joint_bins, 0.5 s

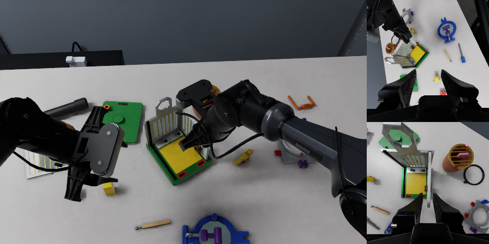R joints 38 111 -82 1 42 0, 391 -59 110, 33 19 -92, 50 -87 0, 25. L joints -25 87 -66 -28 60 107, 292 127 187, 19 -49 -85, -88 29 -36, 60. Camera -8 16 719, 59 -4 -81, -6 -100 0

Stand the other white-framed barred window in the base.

128 123 125 129 137 127 63 164 140 141 109 101 115 154
